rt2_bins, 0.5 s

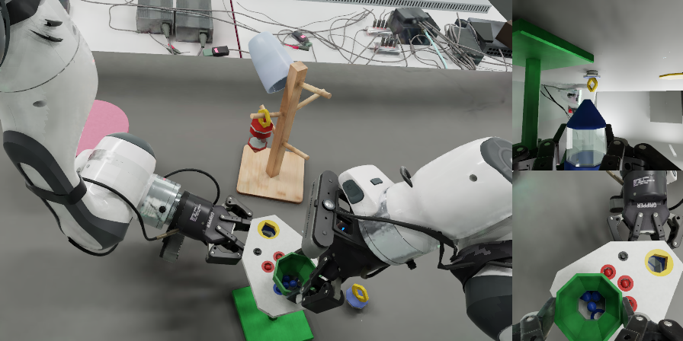R 157 11 203, 14 40 -91, 94 -33 -1, 68. L 266 39 114, -32 -92 -24, 95 -32 -3, 41. Camera -116 197 787, 63 -19 -75, -13 -98 14

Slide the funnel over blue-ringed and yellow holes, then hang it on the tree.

0 128 127 128 128 128 128 171 128 128 128 128 128 128 252
